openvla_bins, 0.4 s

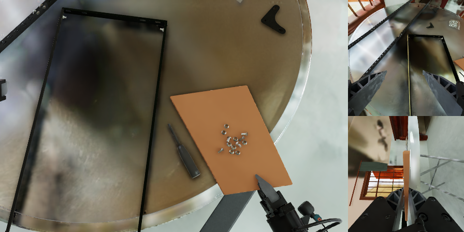R 193 146 878, -48 -82 32, 0 37 93, 6. L -360 -59 729, 8 -22 97, 99 10 -6, 83. Camera 874, 0 -37 -93

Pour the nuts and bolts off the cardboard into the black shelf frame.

128 124 117 128 128 128 0 128 128 128 128 128 128 255
